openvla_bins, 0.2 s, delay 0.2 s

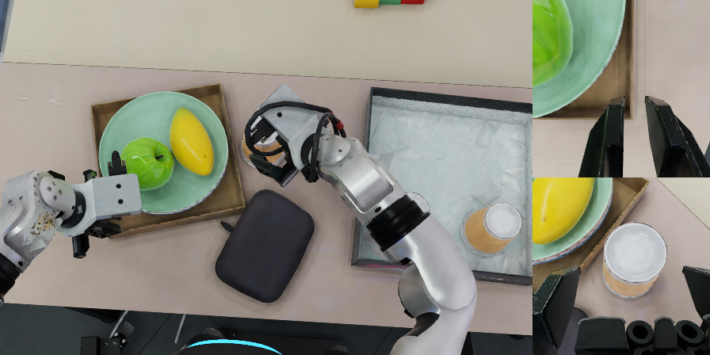R 10 -56 878, -52 -22 82, 67 -70 23, 76. L -206 63 864, 34 24 91, 20 93 -32, 15. Camera 911, 0 -30 -95

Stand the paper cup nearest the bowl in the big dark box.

125 127 134 128 129 128 220 128 128 128 128 128 128 47
